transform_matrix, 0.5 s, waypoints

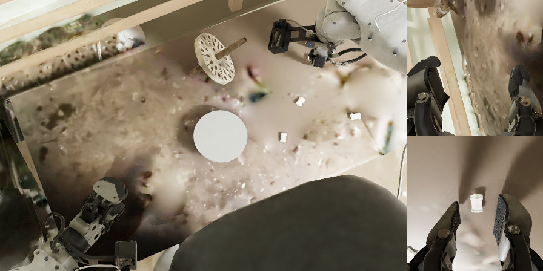R 446 -372 12, 0 1 -100, 83 -56 0, 39. L 295 165 127, 46 -78 -43, -39 26 -89, 74. Camera 193 21 981, 17 -7 -98, -37 -93 0
right matrix: 0.561 0.828 0.004 0.446 0.828 -0.561 0.006 -0.372 0.007 0.000 -1.000 0.012; gripper: 0.039
left matrix: -0.800 -0.388 0.458 0.295 -0.570 0.256 -0.780 0.165 0.185 -0.886 -0.426 0.127; gripper: 0.074

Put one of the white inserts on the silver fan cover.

right matrix: 0.562 0.827 0.009 0.447 0.827 -0.562 0.003 -0.373 0.008 0.006 -1.000 0.015; gripper: 0.000
left matrix: -0.800 -0.388 0.458 0.295 -0.570 0.256 -0.781 0.165 0.186 -0.886 -0.426 0.126
